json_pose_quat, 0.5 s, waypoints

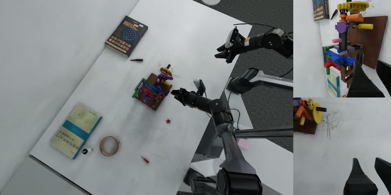R 211 -304 202, 57 7 -82, 10 -99 -1, 33. L 298 -14 162, 76 -10 -64, -64 4 -77, 34. Camera 321 237 876, 13 -22 -97, -87 -49 0
{"right": {"position": [0.211, -0.304, 0.202], "rotation": [0.019, -0.952, -0.048, -0.301], "gripper": 0.033}, "left": {"position": [0.298, -0.014, 0.162], "rotation": [0.274, -0.612, 0.667, -0.324], "gripper": 0.034}}

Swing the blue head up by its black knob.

{"right": {"position": [0.210, -0.304, 0.202], "rotation": [0.019, -0.952, -0.048, -0.300]}, "left": {"position": [0.333, -0.010, 0.137], "rotation": [0.287, -0.613, 0.665, -0.315]}}
